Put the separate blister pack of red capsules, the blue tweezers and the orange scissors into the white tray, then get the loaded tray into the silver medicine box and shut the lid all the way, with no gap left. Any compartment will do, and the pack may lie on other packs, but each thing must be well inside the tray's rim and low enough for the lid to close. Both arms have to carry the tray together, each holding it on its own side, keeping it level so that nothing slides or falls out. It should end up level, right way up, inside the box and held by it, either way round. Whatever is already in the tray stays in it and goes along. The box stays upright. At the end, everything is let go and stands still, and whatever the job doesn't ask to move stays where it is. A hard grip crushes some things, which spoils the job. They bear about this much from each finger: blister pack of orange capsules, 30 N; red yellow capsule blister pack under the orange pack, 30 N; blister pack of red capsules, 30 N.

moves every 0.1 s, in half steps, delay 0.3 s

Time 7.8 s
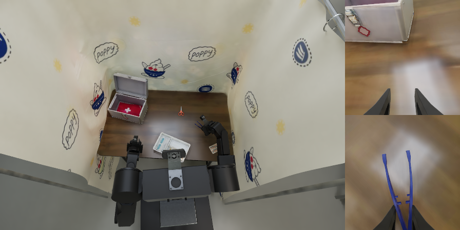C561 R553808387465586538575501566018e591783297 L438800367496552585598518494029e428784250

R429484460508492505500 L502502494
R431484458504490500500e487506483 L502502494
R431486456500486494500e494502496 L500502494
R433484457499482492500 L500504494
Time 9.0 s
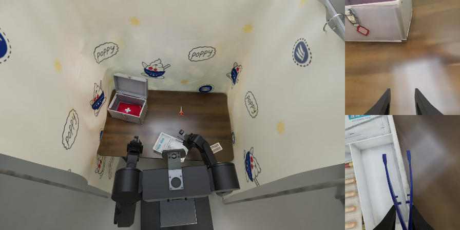C561 R522810363465591524561502580017e584787290 L438800366496553585598519493029e427783249

R474480500504496500500e520490532
R484478503506492498500
R487474511508494501500
R481474509506494502500
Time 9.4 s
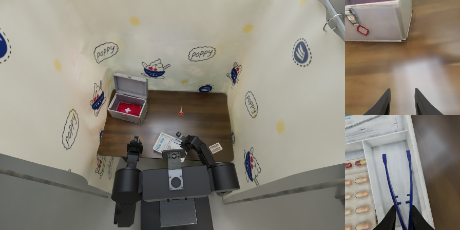C561 R518811359467592521558502581017e584787291 L438800366496553585598519493029e427783249

R481476509506496502500e513490533
R485474513508498503500e515490533
R493474513508494501500
R495474516506498502500
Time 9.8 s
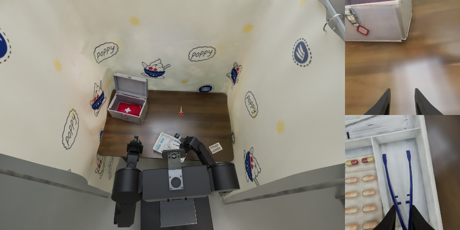C561 R516811357468593520557502582017e586786293 L438800366496553585598519493029e427783249

R493476515506498502500
R493476515508498505500
R493476515508498505500
R497482512
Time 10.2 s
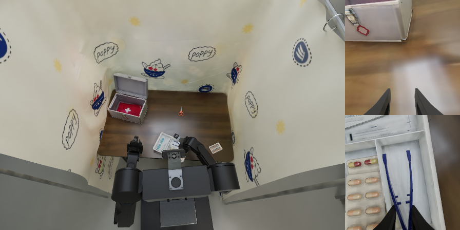C561 R516811357468593520557502582017e587785295 L438800366496553585598519493029e427783249

R499490508
R500496502
hold
hold
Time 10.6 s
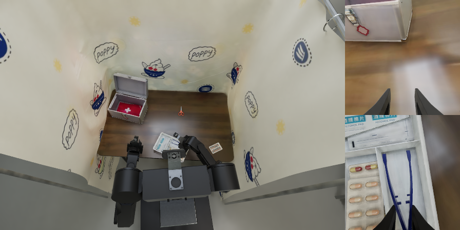C561 R515808359467592522556500583017e587785296 L438800366496553585598519493029e427783249

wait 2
R500514502498498500500
R498528506
R500540504
R504544502e515492511
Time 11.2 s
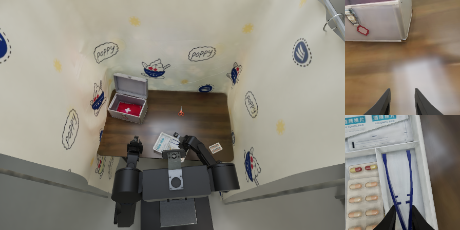C561 R515808359465591523556500583017e588785296 L438800366496553585598519493029e427783249

R506538498e519490512
R508528501498498494500
R504522502
R502522502
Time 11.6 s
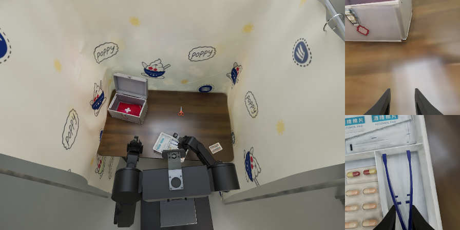C561 R514814359465591522555501584017e589784297 L438800366496553585598519493029e427783249

R504526502
R506528500e509494507
R506526498e511494509
R508518501
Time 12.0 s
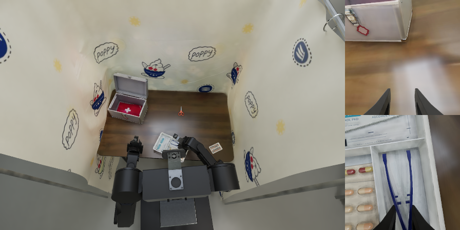C561 R514816360464591522555501584017e590783298 L438800366496553585598519493029e427783249

R504510504
R502508502
R502508502
R502506502
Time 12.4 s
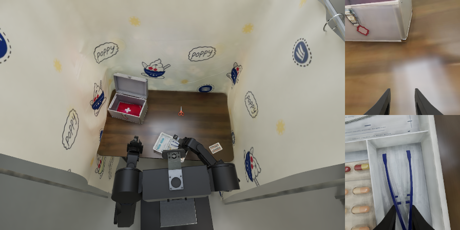C561 R514818359465591522554501584017e592783299 L438800366496553585598519493029e427783249

hold
hold
hold
hold
